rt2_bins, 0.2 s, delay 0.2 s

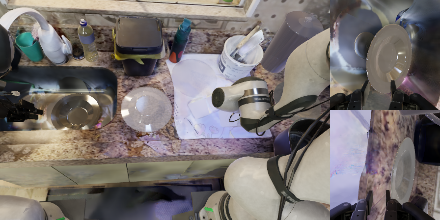R 400 -578 53, 14 -86 -49, 10 -48 87, 26. L 429 418 -39, 14 -71 -69, 18 -67 72, 40. Camera -16 0 844, 46 -13 -88, -7 -99 11

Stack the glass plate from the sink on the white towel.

0 128 128 128 127 128 128 181 129 128 122 128 128 128 142
